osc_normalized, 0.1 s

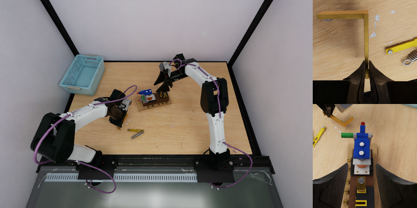R 402 -6 151, -26 93 -25, 96 26 0, 48. L 210 203 40, 17 -14 -98, -38 -92 6, 5. Camera -119 -3 849, 50 0 -86, 0 -100 0

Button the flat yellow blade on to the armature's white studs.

[0.000, 0.000, 0.000, 0.000, 0.000, 0.000, -0.09, -0.011, -0.002, -0.010, 0.006, 0.009, -0.005, 1.00]
